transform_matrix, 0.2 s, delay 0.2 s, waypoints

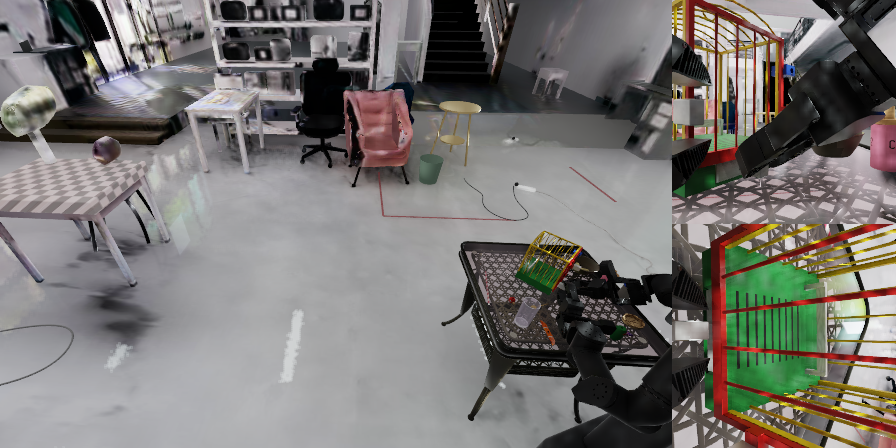R 453 -42 27, 76 32 -57, 39 -92 0, 39. L 412 38 86, 80 -61 0, 0 0 -100, 45. Camera -163 1197 1055, 77 -23 -59, -29 -96 0
right matrix: 0.521 0.391 0.758 0.453 0.225 -0.920 0.320 -0.042 0.823 0.004 -0.568 0.027; gripper: 0.039
left matrix: -0.606 -0.004 0.796 0.412 -0.796 0.002 -0.606 0.038 0.001 -1.000 -0.005 0.086; gripper: 0.045

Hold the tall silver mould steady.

right matrix: 0.522 0.399 0.754 0.427 0.229 -0.917 0.327 -0.050 0.822 0.002 -0.570 0.039; gripper: 0.040
left matrix: -0.601 -0.003 0.799 0.414 -0.799 0.005 -0.601 0.041 -0.002 -1.000 -0.005 0.085
